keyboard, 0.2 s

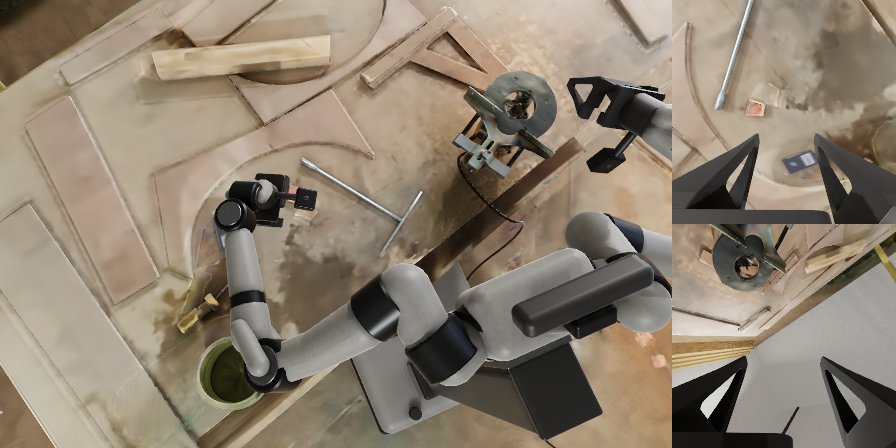R 446 877 420, -35 62 70, -90 -42 -7, 89. L -95 1270 308, 26 96 -5, -14 -1 -99, 67. Camera 1410, 2 98 21, 100 -2 0

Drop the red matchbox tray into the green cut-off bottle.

R> x1 L> d8 f36 w26 e8
